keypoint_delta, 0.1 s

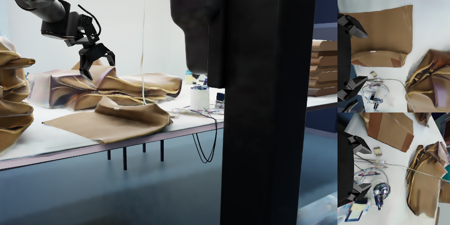R 133 122 1386, -48 81 34, 57 0 82, 90. L -247 103 1232, 30 90 30, 63 -43 64, 106. Camera 284, 0 19 98, 100 0 0

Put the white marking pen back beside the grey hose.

done
